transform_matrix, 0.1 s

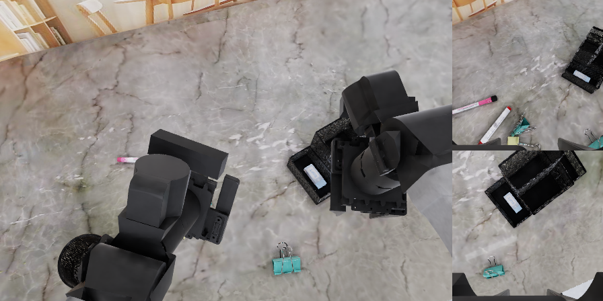R 258 -235 174, 17 -13 -98, -36 -93 6, 47. L 345 -10 160, 59 -47 -66, -61 -79 1, 74. Camera 147 1 742, 42 -12 -90, -27 -96 0
right matrix: 0.915 -0.365 0.175 0.258 -0.346 -0.929 -0.130 -0.235 0.209 0.058 -0.976 0.174; gripper: 0.047
left matrix: 0.523 -0.614 0.591 0.345 -0.396 -0.789 -0.470 -0.010 0.755 0.012 -0.656 0.160; gripper: 0.074

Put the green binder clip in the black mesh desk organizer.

right matrix: 0.948 -0.314 0.054 0.267 -0.311 -0.949 -0.055 -0.198 0.069 0.035 -0.997 0.158; gripper: 0.046
left matrix: 0.597 -0.524 0.608 0.324 -0.361 -0.851 -0.381 0.045 0.717 0.008 -0.697 0.160
